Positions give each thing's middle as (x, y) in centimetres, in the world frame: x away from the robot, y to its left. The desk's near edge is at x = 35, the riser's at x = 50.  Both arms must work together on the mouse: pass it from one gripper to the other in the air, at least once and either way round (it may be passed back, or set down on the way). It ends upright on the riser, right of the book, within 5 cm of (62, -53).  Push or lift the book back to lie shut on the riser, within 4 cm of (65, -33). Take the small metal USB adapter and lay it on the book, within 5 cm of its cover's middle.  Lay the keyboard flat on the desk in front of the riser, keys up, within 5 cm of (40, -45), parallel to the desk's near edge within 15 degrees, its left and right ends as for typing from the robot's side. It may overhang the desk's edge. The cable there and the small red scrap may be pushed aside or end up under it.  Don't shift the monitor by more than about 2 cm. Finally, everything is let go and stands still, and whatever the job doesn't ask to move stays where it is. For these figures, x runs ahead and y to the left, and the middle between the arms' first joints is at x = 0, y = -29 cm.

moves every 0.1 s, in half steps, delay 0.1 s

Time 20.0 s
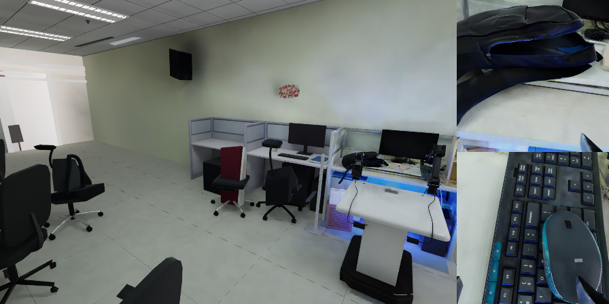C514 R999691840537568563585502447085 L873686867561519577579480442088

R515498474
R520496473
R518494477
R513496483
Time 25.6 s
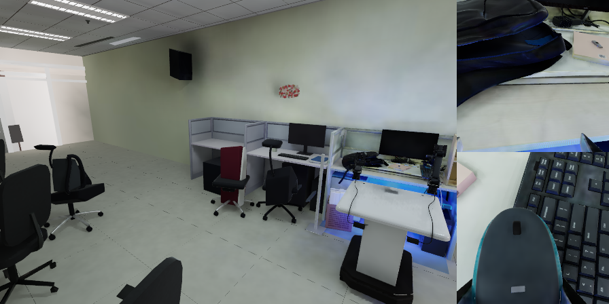C514 R999691842522567571593507464059 L885683868577523559563484424088

R433484514509470498490 L549472499508532504500
R445486513506474498490 L540476498508528501500
R442484515508472497490 L540476498510528503500
R433486514508468497490 L549474496509534506500
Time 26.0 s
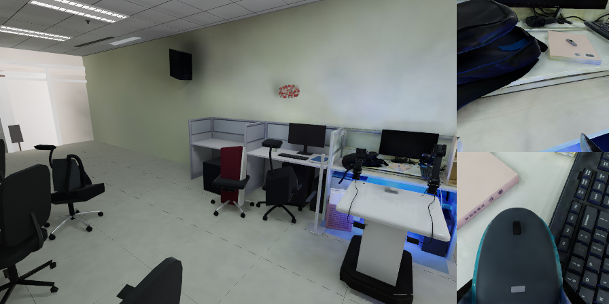C514 R999688844512564575597507478059 L892681868585525546550487414088

R443488514506474498490 L538476497510528503500
R441486514507474500490 L539478496510530503500
R432484513509470498490 L549478496508534504500
R444488512507474500490 L536482496507526502500
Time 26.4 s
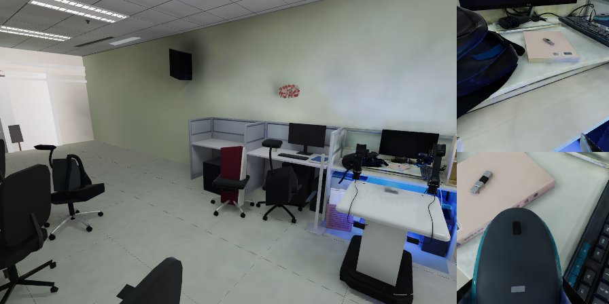C514 R999685845501562579600507494059 L901677869592526530533492406088

R439486512507472500490 L537484493505528504500
R429486512508470497490 L547484493505534506500
R440488509506474498490 L537486493504528505500
R437488512507472500490 L536488491504530505500
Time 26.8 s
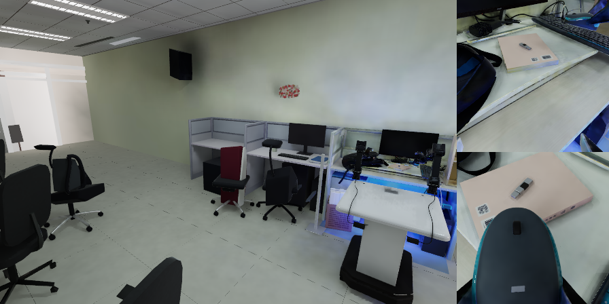C514 R999682848489558581599505510059 L908674869595528514516495401088

R430488509507470500490 L544484492505534506500
R440490507506474501490 L533486491504528505500
R436488507506472501490 L534488490504528505500
R430488507506468501490 L544486490505536506500
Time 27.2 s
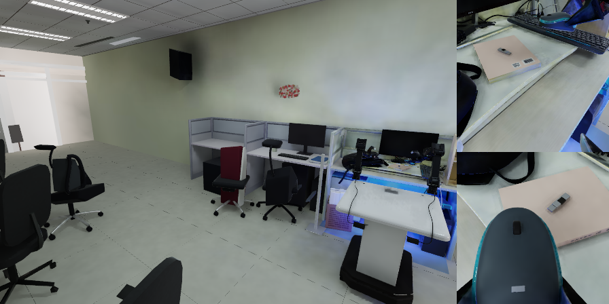C514 R997680849479556580597504523059 L916672869595531499500497400088

R440488507506474501490 L533488491504528505500
R436484507507472500490 L531488487501530504500
R430480509507468500490 L542484489502536506500
R440484507506474501490 L531488487502528503500
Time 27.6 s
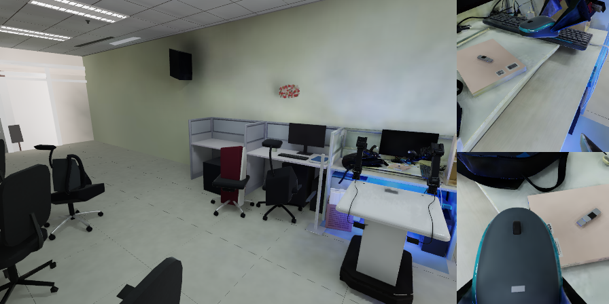C514 R985678851466553578592501539059 L924669870592535481480499402088

R438486506507472502490 L529488486501530504500
R430488507507470500490 L541482488502536506500
R442488505506474501490 L528486487502528503500
R441492504504474502490 L523490483500528503500
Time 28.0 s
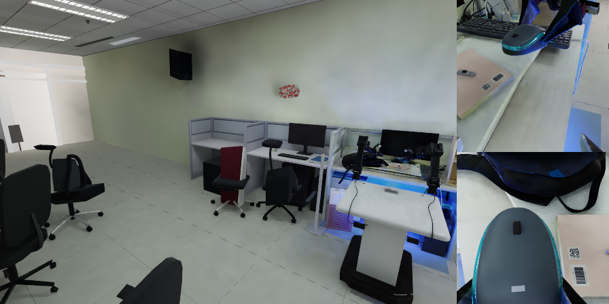C514 R974674852455550574585498552059 L931667869586539467463501407088

R444494504504474502490 L529484489500528503500
R439494505504472502490 L529484486500528503500
R460498502502480503490 L513488483497520502500
R468500501501484502490 L508488484497516502500
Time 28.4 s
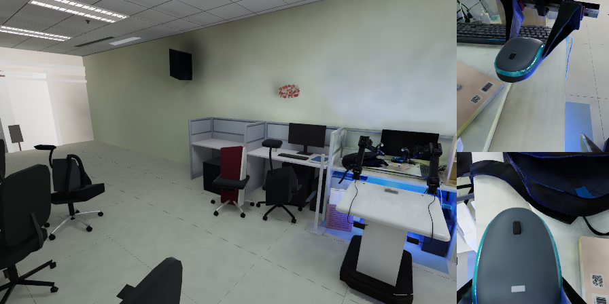C514 R967672854447548570578496562059 L937665869579543456451501413088

R468500501501486502490 L511486487497516500500
R464498502502484503490 L512488489497516500500
R468500501501486504490 L509490488496514501500
R473500500501486504490 L508488487496512501500
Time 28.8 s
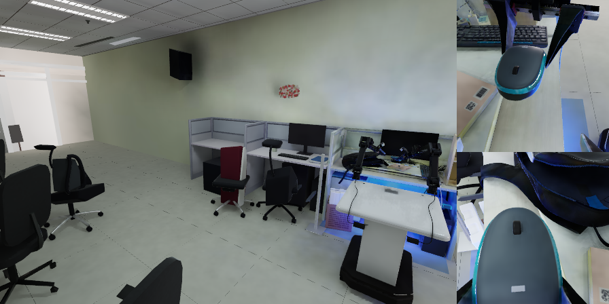C514 R963671854444548567575495566059 L940664869575544450444501417088

R474500499500488503490 L505488486496510501500
R474500499500488503490 L506488488494510499500
R474500499501488504490 L506488491496510498500
R477502499501488504490 L504490489494508499500
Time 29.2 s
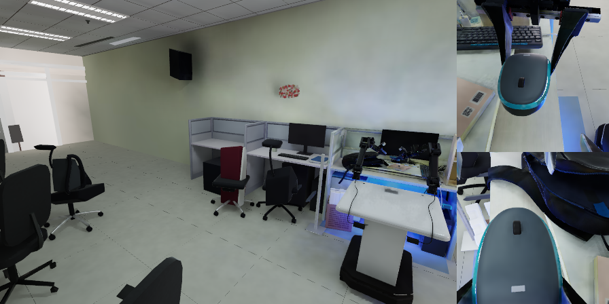C514 R960670854441547565572494569059 L942664869571545447440501420088

R484504499500492503490 L499490488494506499500
R489504498500494503490 L497490490494504499500
R492504499500494503490 L497490490
R492504499500494503490 L498490491
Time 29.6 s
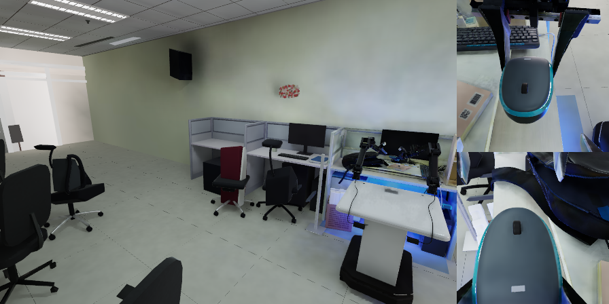C514 R959670855440547565571494570059 L942664869570546445438500421088

R492504499500494503490 L498490491
R492502499 L498492491
R494502499 L499494496
L499496498
